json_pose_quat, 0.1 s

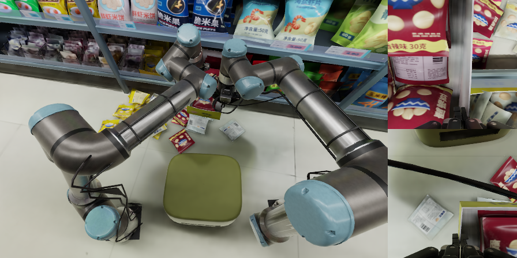R 466 -116 273, 0 1 -100, 26 97 1, 4. L 646 -6 305, 38 -11 -92, 27 96 0, 4. Camera -39 23 1003, 46 0 -89, -4 -100 -2
{"right": {"position": [0.466, -0.116, 0.273], "rotation": [0.002, 0.130, 0.991, 0.004], "gripper": 0.004}, "left": {"position": [0.646, -0.006, 0.305], "rotation": [0.198, 0.132, 0.971, -0.029], "gripper": 0.004}}

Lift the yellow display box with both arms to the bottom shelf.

{"right": {"position": [0.468, -0.117, 0.268], "rotation": [0.001, 0.130, 0.991, 0.003], "gripper": 0.003}, "left": {"position": [0.648, -0.006, 0.301], "rotation": [0.198, 0.132, 0.971, -0.028], "gripper": 0.002}}
